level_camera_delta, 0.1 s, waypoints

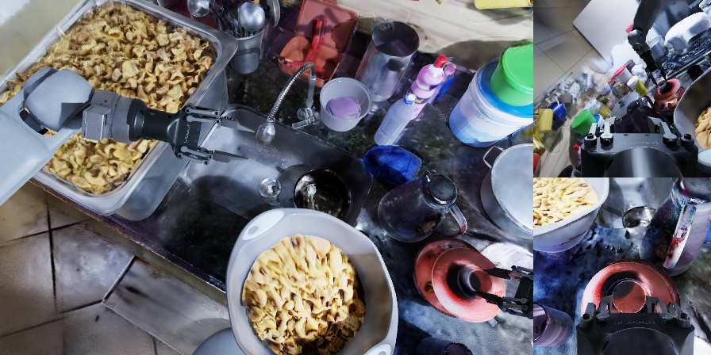R 472 771 79, -44 84 30, 56 0 83, 50. L -33 523 283, 96 25 -10, -24 64 -73, 49. Camera 926, 1 92 39, 100 -1 0

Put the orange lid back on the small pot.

R488531526499500500491 L500501500500500500501
